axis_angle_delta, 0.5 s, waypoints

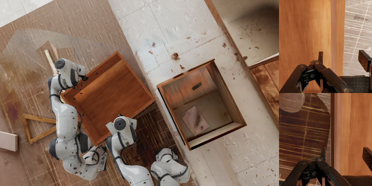R 311 10 243, -6 8 -99, 79 62 0, 65. L 672 349 241, -1 0 -100, 78 62 -1, 66. Camera 440 -208 1500, 7 9 -99, 1 -100 -9

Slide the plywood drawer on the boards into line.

right position: 0.0 1.2 -0.8; rotation: -0.87 -0.49 -0.10 0.3; gripper: 6.6
left position: 1.2 -0.8 -0.8; rotation: -0.30 -0.76 0.57 0.7; gripper: 6.6
